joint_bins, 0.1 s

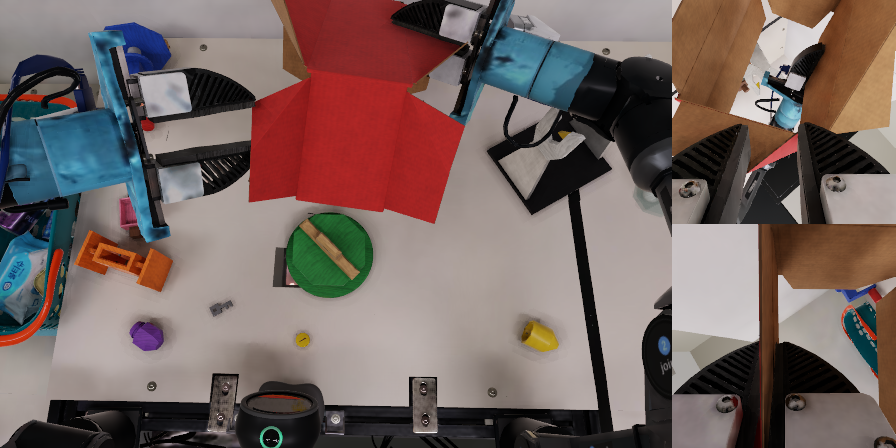R joints -5 105 -76 92 64 11, 462 -96 262, 48 86 -16, -53 14 -84, 3. L joints -10 74 -69 -62 58 -60, 307 58 323, 41 -82 -39, 75 7 65, 30. Camera 110 -32 700, 27 1 -96, 1 -100 -1

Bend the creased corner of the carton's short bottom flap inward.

128 128 128 128 128 128 0 128 128 129 127 128 126 75
